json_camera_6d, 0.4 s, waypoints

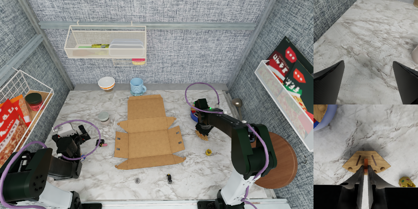R 263 159 870, 36 33 87, 67 56 -49, 6. L -432 146 807, -43 -59 68, 90 -35 26, 85. Camera 806, 1 -65 -76
{"right": {"position": [0.263, 0.159, 0.870], "rotation": [0.647, -0.762, 0.016, 0.670, 0.558, -0.490], "gripper": 0.006}, "left": {"position": [-0.432, 0.146, 0.807], "rotation": [-0.080, -0.727, -0.682, 0.901, -0.346, 0.262], "gripper": 0.085}}

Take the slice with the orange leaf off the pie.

{"right": {"position": [0.258, 0.162, 0.876], "rotation": [0.657, -0.754, 0.002, 0.663, 0.577, -0.477], "gripper": 0.000}, "left": {"position": [-0.432, 0.146, 0.807], "rotation": [-0.080, -0.726, -0.683, 0.901, -0.345, 0.262], "gripper": 0.085}}
